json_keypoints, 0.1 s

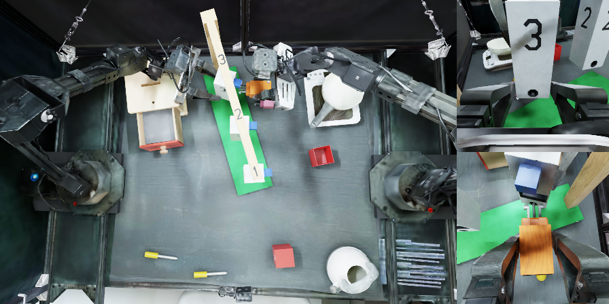R 247 -32 165, -1 67 -74, 100 0 -2, 36. L 258 66 139, -28 -93 -24, -96 29 -1, 42. Camera 3 2 851, 11 5 -99, 1 -100 -5
{"right": {"points": [248.7, -112.7, 253.3, 219.1, -31.9, 165.1, 274.9, -32.0, 163.9]}, "left": {"points": [291.6, 177.8, 167.6, 228.7, 75.0, 138.5, 288.0, 57.3, 138.8]}}

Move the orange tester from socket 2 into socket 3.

{"right": {"points": [248.8, -112.7, 253.3, 224.5, -31.9, 165.0, 269.5, -32.0, 164.0]}, "left": {"points": [292.7, 177.1, 169.3, 235.4, 72.4, 140.7, 284.9, 58.0, 140.6]}}
